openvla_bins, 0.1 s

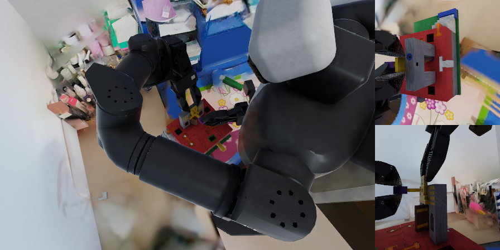R 61 -16 867, -98 18 -1, 7 43 90, 14. L 17 -64 863, 24 60 76, 78 -59 22, 27. Camera 1000, 0 -34 -94

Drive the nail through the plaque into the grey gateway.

127 127 128 128 128 128 0 128 128 128 128 128 128 0
